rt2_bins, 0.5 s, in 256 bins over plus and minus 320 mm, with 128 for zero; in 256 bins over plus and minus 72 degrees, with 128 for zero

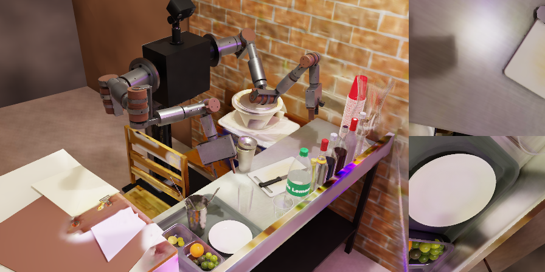R 640 -247 214, 53 -6 -85, 67 64 38, 72. L 655 379 235, 22 -9 -97, 29 -94 15, 72. Base. Camera 1511 -1210 1283, -59 58 -56, 70 72 0

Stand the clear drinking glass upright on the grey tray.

0 136 151 147 67 115 196 0 128 128 128 128 128 128 0 128 128 128
